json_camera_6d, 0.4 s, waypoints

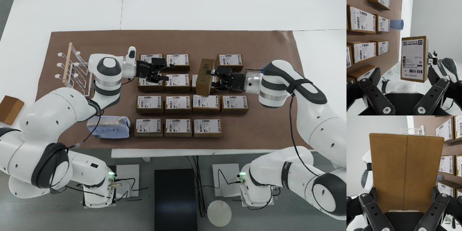R 151 -167 977, -96 -15 25, 16 46 87, 79. L -7 -191 983, 96 7 28, 28 -42 -86, 88. Camera 1135, -1 -37 -93
{"right": {"position": [0.151, -0.167, 0.977], "rotation": [0.250, -0.873, 0.419, 0.158, 0.463, 0.872], "gripper": 0.079}, "left": {"position": [-0.007, -0.191, 0.983], "rotation": [-0.062, -0.905, 0.421, 0.284, -0.420, -0.862], "gripper": 0.088}}

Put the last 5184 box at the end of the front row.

{"right": {"position": [0.104, -0.175, 0.986], "rotation": [0.261, -0.894, 0.365, 0.060, 0.393, 0.918], "gripper": 0.038}, "left": {"position": [0.006, -0.176, 0.973], "rotation": [-0.049, -0.925, 0.376, 0.281, -0.374, -0.884], "gripper": 0.088}}
